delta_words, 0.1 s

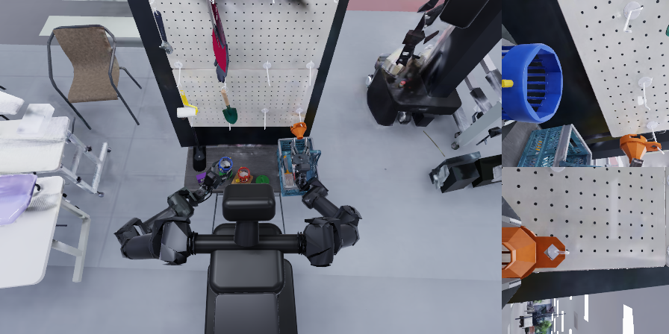R 237 1143 741, 0 -38 93, 100 1 1, 52. L -140 1233 641, 52 16 84, 79 26 -55, 62. Camera 1480, 0 89 46, 100 0 0

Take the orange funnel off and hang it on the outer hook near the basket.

R down 4 near 8 tipaway 0 open 1 L right 0 close 41
